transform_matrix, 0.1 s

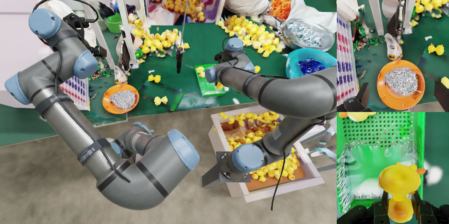R 487 -268 82, 0 0 -100, 13 -99 0, 33. L 376 370 418, 48 1 -88, 2 -100 0, 88. Camera -189 39 1001, 46 1 -89, 1 -100 0
right matrix: 0.991 0.133 -0.003 0.487 0.133 -0.991 0.001 -0.268 -0.003 -0.001 -1.000 0.082; gripper: 0.033
left matrix: 0.879 0.016 0.476 0.376 0.014 -1.000 0.007 0.370 0.476 0.000 -0.879 0.418; gripper: 0.088

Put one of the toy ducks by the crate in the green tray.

right matrix: 0.991 0.133 -0.003 0.489 0.133 -0.991 0.001 -0.266 -0.003 -0.001 -1.000 0.072; gripper: 0.000
